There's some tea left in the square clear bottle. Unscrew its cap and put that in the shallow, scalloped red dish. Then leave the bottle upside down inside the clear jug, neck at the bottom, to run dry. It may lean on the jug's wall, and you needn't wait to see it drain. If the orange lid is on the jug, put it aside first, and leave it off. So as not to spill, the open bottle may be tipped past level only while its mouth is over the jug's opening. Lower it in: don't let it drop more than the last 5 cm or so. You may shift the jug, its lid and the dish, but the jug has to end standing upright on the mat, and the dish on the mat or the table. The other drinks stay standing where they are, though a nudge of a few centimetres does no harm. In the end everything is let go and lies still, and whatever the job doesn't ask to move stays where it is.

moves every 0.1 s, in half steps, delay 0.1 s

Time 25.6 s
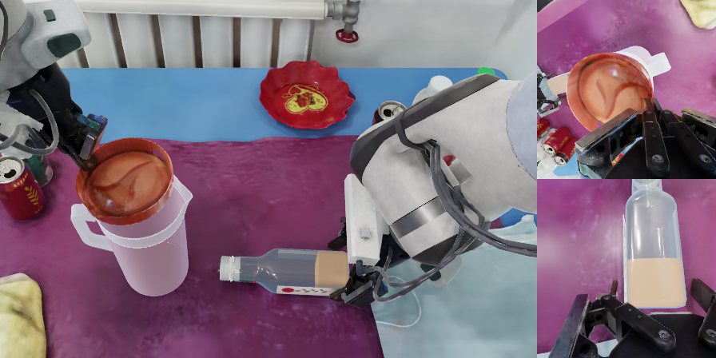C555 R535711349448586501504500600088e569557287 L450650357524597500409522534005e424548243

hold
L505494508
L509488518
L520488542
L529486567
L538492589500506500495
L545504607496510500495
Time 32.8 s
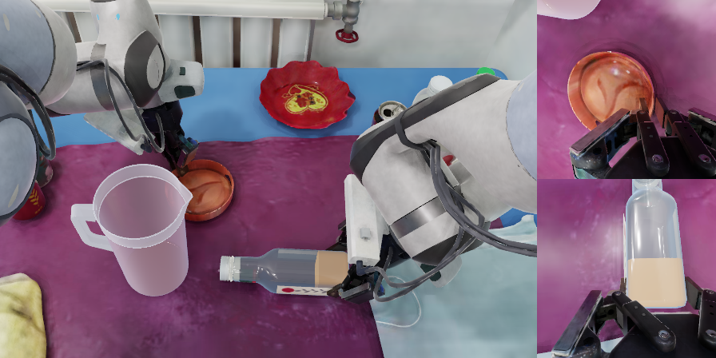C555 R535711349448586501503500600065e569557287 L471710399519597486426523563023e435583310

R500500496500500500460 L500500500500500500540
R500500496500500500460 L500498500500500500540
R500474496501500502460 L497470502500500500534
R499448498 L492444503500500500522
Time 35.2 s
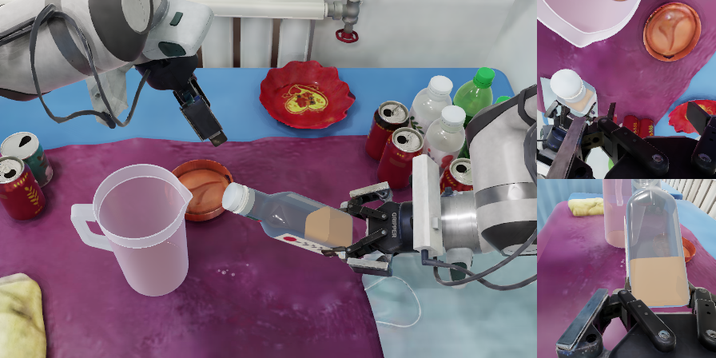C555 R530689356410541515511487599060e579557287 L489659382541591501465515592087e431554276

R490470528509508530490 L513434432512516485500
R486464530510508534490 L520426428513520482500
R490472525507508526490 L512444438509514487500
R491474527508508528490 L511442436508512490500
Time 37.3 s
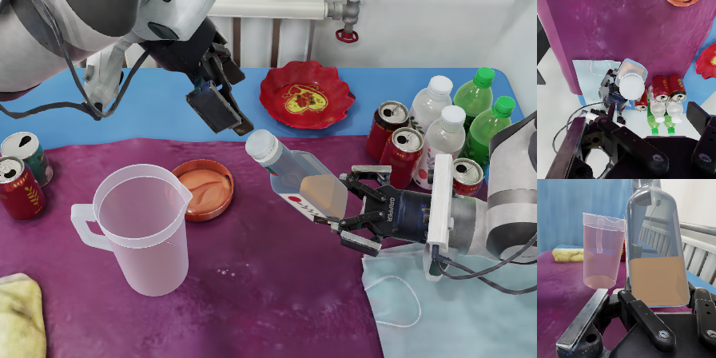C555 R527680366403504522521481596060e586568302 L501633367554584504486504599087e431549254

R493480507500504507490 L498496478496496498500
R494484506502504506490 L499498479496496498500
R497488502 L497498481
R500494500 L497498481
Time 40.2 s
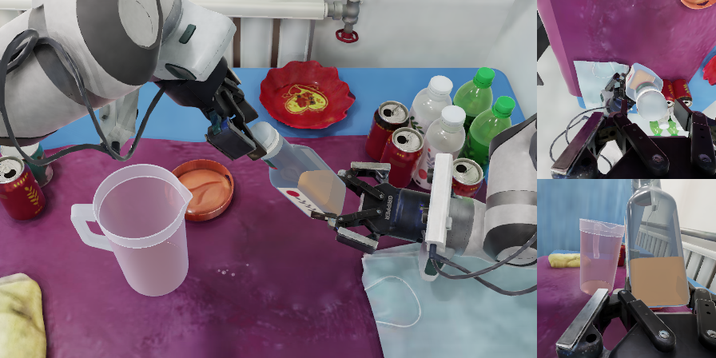C555 R526677367403501524523481595060e586568302 L504640362554584505483505598061e432548252

L512510516
L512510516
L512510516
L511510514
L509506511
L506500510
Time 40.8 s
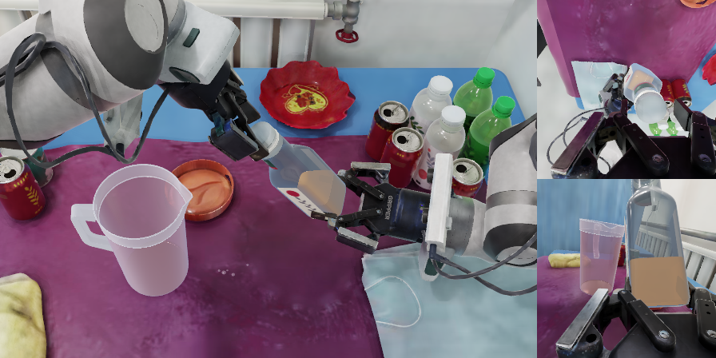C555 R526677367403501524523481595060e586568302 L505642363553584506483504598061e432548253

L505494508
L504490507
L503490505
L503492505
L503492505
L503492505
L503492505
L503492505
L502494503
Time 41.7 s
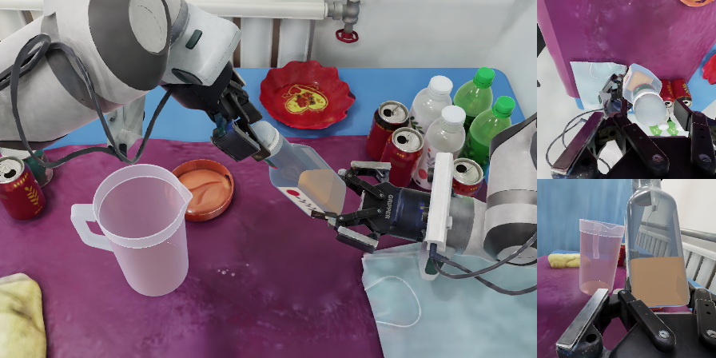C555 R526677367403501524523481595060e586568301 L506642363554584506483504598061e432549254

L501496502
hold
hold
hold
L500500500499500498460
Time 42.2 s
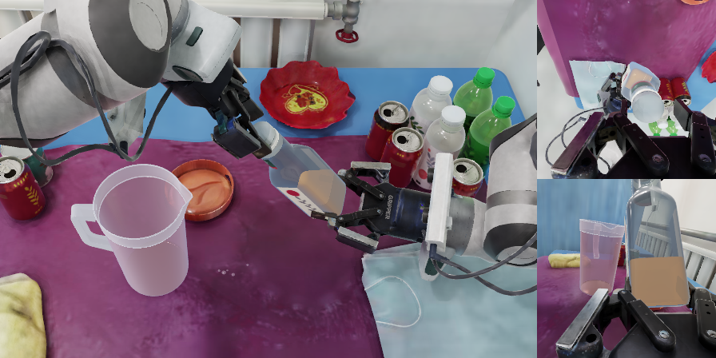C555 R526677367403501524523481595060e586568301 L506642364554584506483503599061e432549254

L500500500499500498460
L499500498500500500460
L497500499500500500460
L498498501500500500460
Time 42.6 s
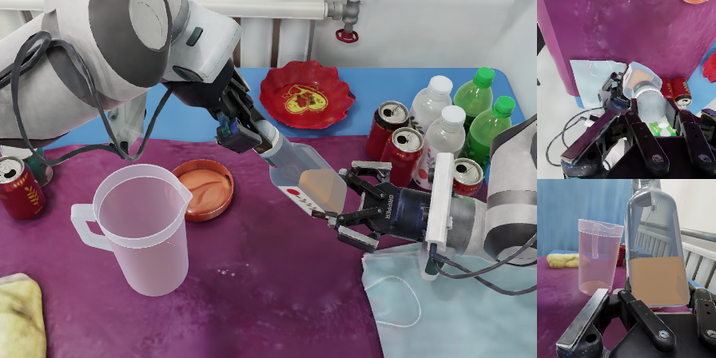C555 R526677367403501525524481595060e586568301 L506642364554584506483504599039e432549254

L498498501500500500460
L498498501500500500460
L498498501
L498498501
L498498501
L498498501
L498500501
L498500501
L498500501
L498500501
L498500501485476498490
L498500501467452497490
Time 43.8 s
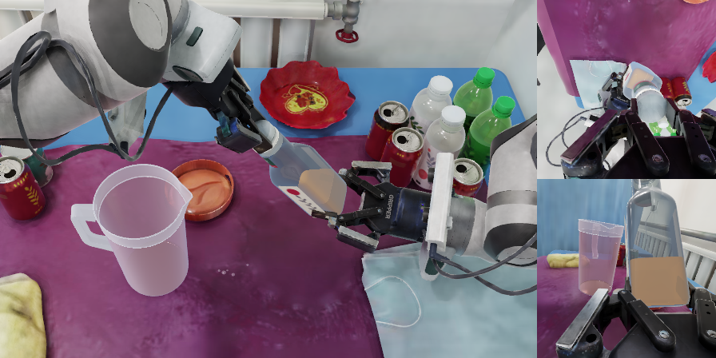C555 R526677367403501524524481595060e586568301 L506642364554584506483504598039e432549254

L498500501445416495490
L498500501429392493490
L498500501422382493490
L498500501440410496490
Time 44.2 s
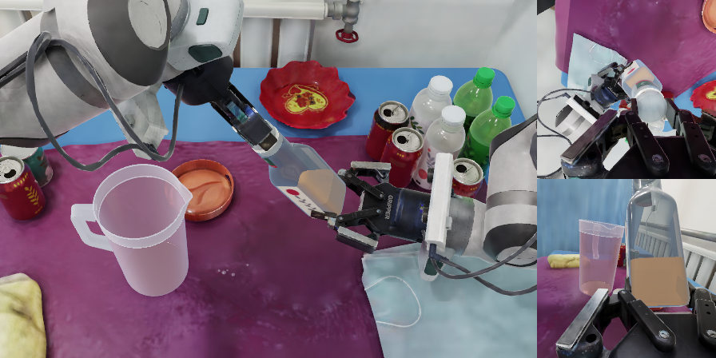C555 R526677367403500524524481595060e586568301 L506641364555584506447529580039e432549254

L498502501437408495490
L497502499430396495490
L497502499425386494490
L498502501441414497490
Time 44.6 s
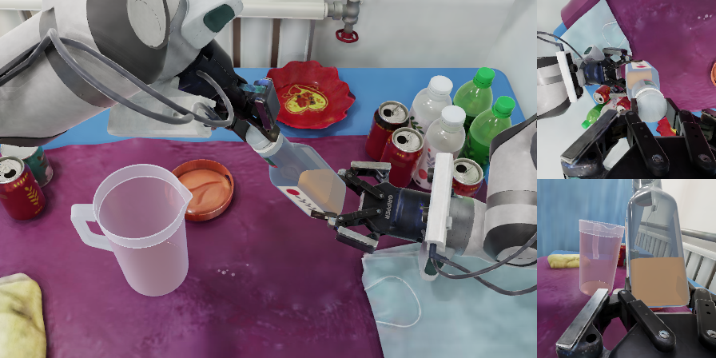C555 R526677367403501524524481595060e586568301 L506641364555583505419551529039e432549254

L496500500456434498490
L496496500464448499490
L493492500466450498490
L490488499467450500490
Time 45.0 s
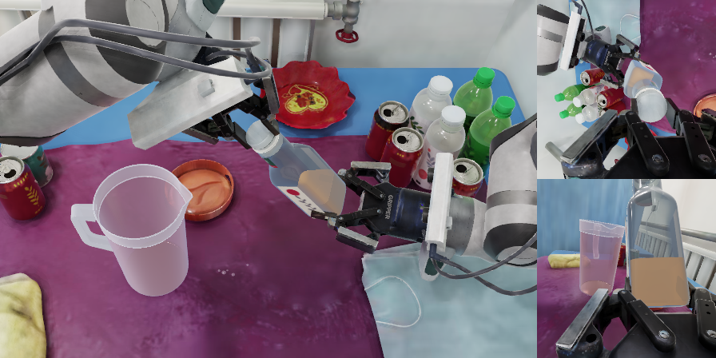C555 R526677367403501524523481595060e586568301 L506641364555583504418555486039e432549254

L488486500468450499490
L487482499468450499490
L488484500479464501490
L490486499488478503490
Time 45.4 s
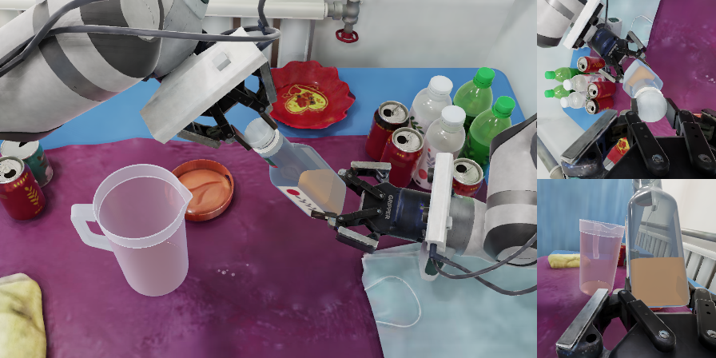C555 R526677367403501524524481595060e586568301 L505641364556583503425552459039e432549254

L490486499495488503490
L490486499498492504490
L490488499499492503490
L491488501500494504490
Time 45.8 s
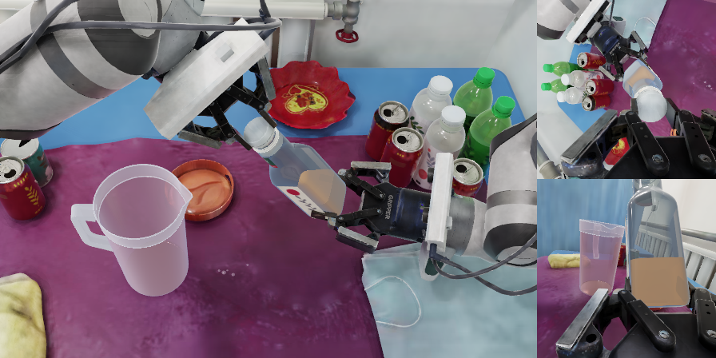C555 R526677367403501524524481595060e586568301 L505640364556583503428551453039e432549254

L491488501500494504490
L491488501500494504490
L491488501500494504490
L491488501500494504490
L491488501500494504490
L491488501502496503490
L492490498
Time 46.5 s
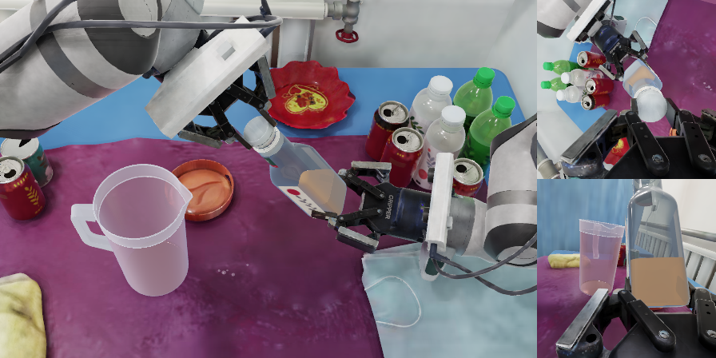C555 R526677367403501524524481595060e586568301 L505640364556583503428550452039e432549254

L493496497
R498498504 L497502495
R504498509 L496510491
R506498510 L496512491
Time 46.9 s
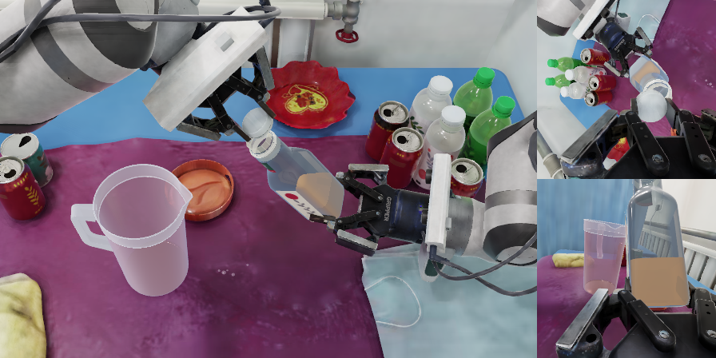C555 R525677365402501522521481596060e586568301 L505637365556583505429551452039e432549253

R508498512 L495514492
R508498512 L495514492
R508498512 L495514492
R508498512 L496514491
R508498512 L496514491
R508498512 L496514491
R508498512 L495514492
R506498510 L495514492
R505496511 L495514492
R504498509 L495512492
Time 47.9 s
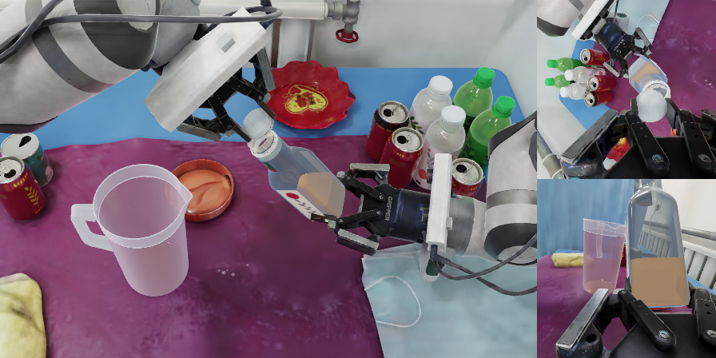C555 R526677366402501522522481596060e586568301 L505638364556583505429551452039e432549253

R503498508 L496508493
R500498507 L498504497
R500498507
R500498507
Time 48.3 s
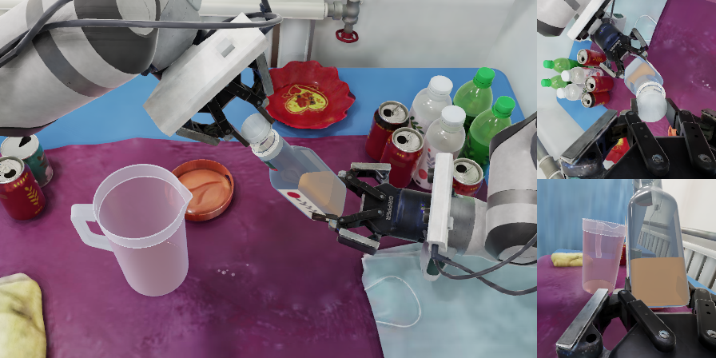C555 R526677366403501522522481596060e586568301 L504639364555583505428550452039e432549253

R500498507
R500498507 L489486498
R499498506 L479470497
R499498503 L467458519502502503490
L458448539505506504490
L477472560510512508490
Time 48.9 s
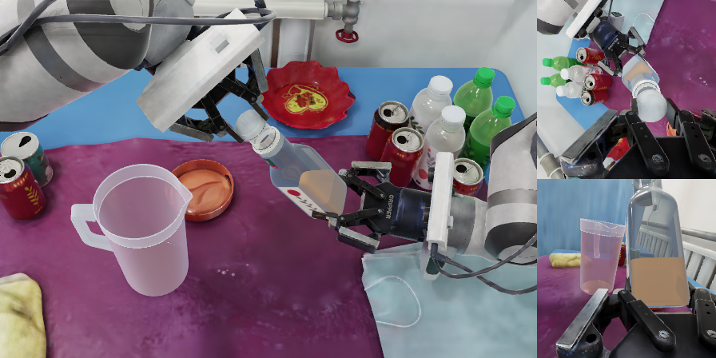C555 R526677367403501523523481596060e586568301 L502637365554584505427549452039e432548252

L498502575513518509490
L521532584515524509490
L526536571510520505490
L537548576512522504490
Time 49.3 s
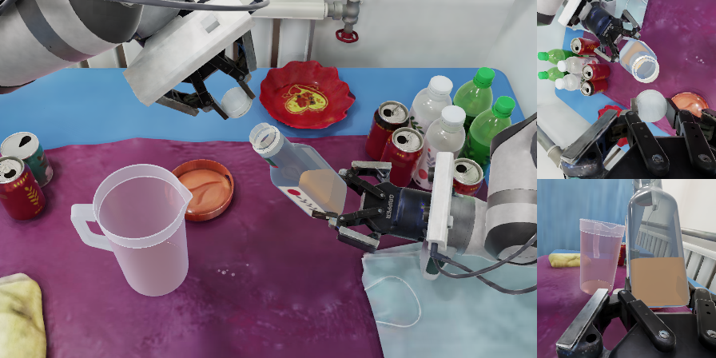C555 R526677367403501524523481595060e586568301 L498636372548587508421547460039e432549256

L541552578513524506490
L545556585517526508490
L540542567512520504490
L544546569515520505490
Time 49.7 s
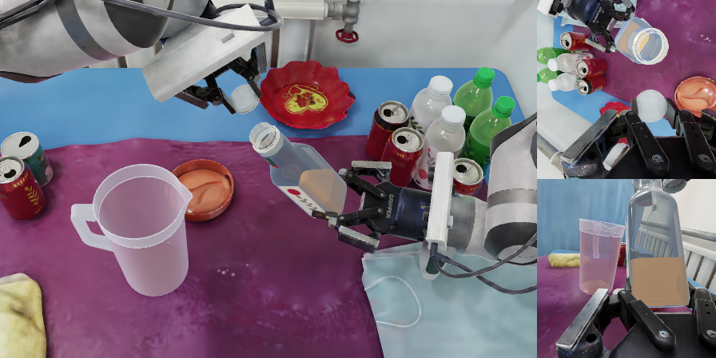C555 R526677367403501524523481595060e586568301 L501643381544589509416545470039e432552267

L542550573516524506490
L544556579518526510490
L540544562513520506490
L541550568513520506490
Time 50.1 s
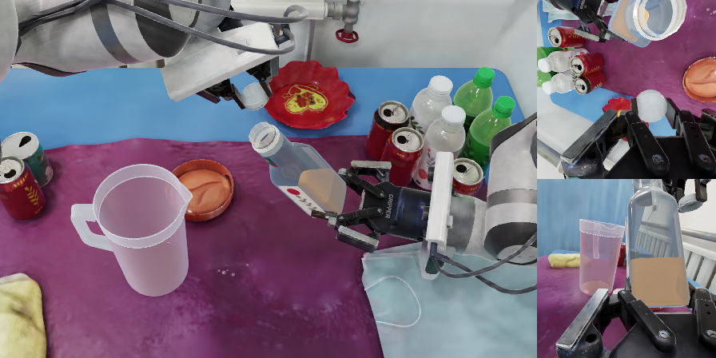C555 R526677367403501524523481595060e586568301 L504650389540591512411542482039e433555277

L539556572516522506490
L540564581518526510490
L535554566514520507490
L536558567514520507490
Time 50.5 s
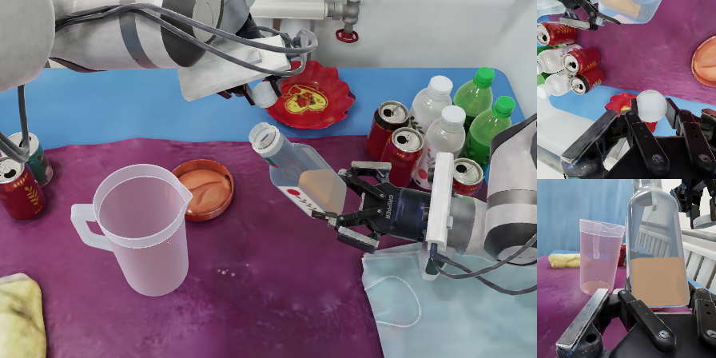C555 R526677367403501524523481595060e586568301 L508657397537592516408538493039e435560286

L535562573516522511490
L536568579518526513490
L532556565513520509490
L533562567515520509490
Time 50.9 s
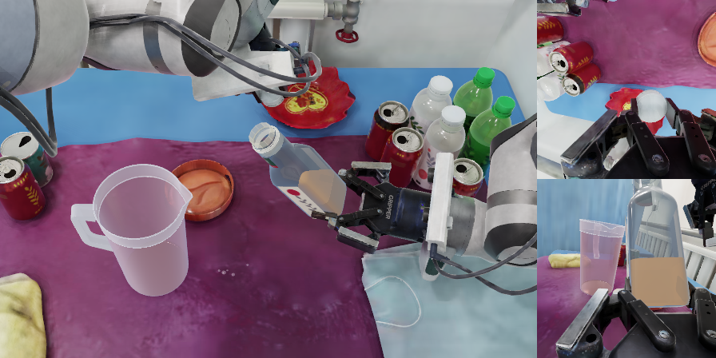C555 R526677367403501524523481595060e586568301 L511664405533592519406533504039e437566293

L534566571516522511490
L535574577520526513490
L531560563515520509490
L532566565515520509490
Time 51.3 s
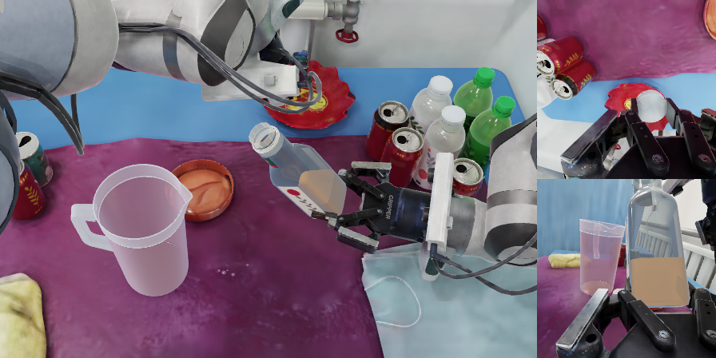C555 R526677367403501524523481595060e586568301 L514672412530592523405528514039e441573300

L532570568518522513490
L532576577520524516490
L530562562515520512490
L534568564515520512490
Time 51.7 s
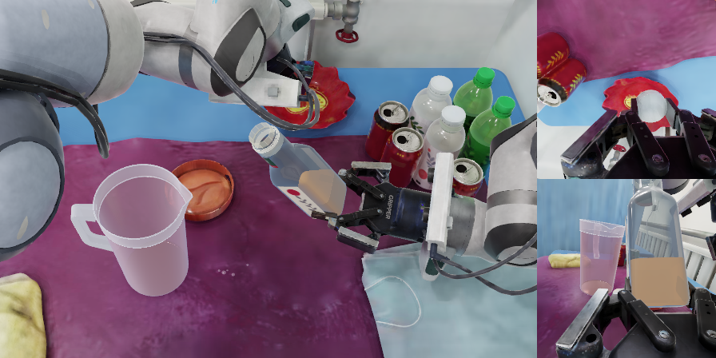C555 R526677367403501524523481595060e586568301 L517680420528592527405521524039e444581306

L533574567518522513490
L533580574521524515490
L529566560516520511490
L532572560513516509490
